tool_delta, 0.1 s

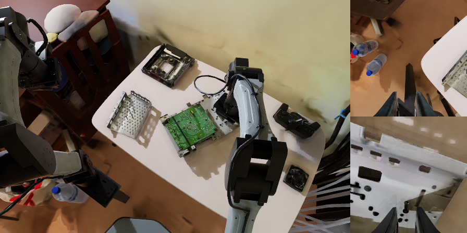R 179 739 337, 0 100 -2, 76 -1 -65, 19. L -356 578 375, -5 98 18, 97 0 25, 18. Camera 789, 0 90 43, 100 0 0

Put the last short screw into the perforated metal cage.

R499499508500500500501 L500500500500500500501
